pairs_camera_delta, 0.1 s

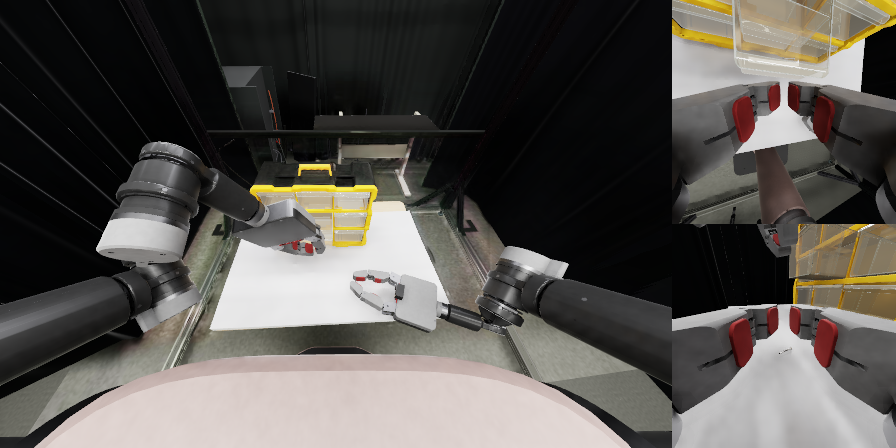R 58 194 646, -93 -25 27, 36 -70 62, 23. L -64 80 592, 31 37 88, 95 -21 -25, 19. Base. Camera 669, 0 -66 -75

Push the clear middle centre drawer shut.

R: position x=+0 y=+0 z=+0 grip=+1 | L: position x=-1 y=-9 z=+9 rotation rx=+0.2 ry=-0.1 rz=+0.0 grip=+1 | base forward=+0 left=+0 turn_left=+0.0
